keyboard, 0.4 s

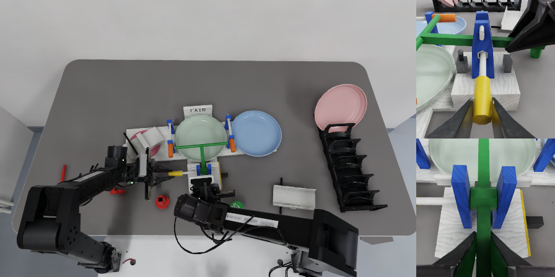R 2 808 216, -6 71 71, 99 -1 10, 12. L -113 814 252, 95 31 9, 9 1 -100, 15. Camera 896, 1 90 43, 100 -1 0

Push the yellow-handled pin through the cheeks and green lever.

R> a1 f6 w1 x12 L> x15
